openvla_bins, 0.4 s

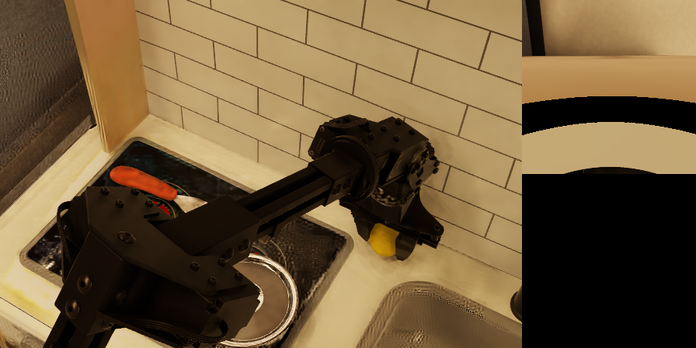R 124 59 697, 10 50 86, 86 39 -33, 30. Camera 591, 0 -65 -76

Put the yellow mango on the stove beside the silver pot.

107 110 112 130 148 151 0
